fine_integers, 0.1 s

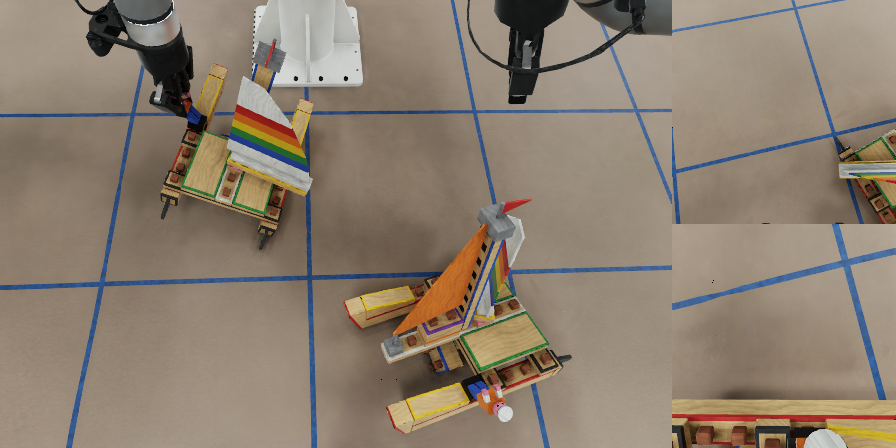R 307 -236 159, 0 -4 -100, -97 25 0, 28. L 459 276 379, 7 29 -96, 97 -25 0, 46. Camera 851 -9 816, -41 6 -91, 5 100 5
30707,-23585,15912,19081,-24621,403,2802,45876,27584,37927,-23202,-17967,-3458,4608

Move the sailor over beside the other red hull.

30686,-23705,15613,19070,-24631,405,27,45874,27587,37926,-23216,-17952,-3455,4641
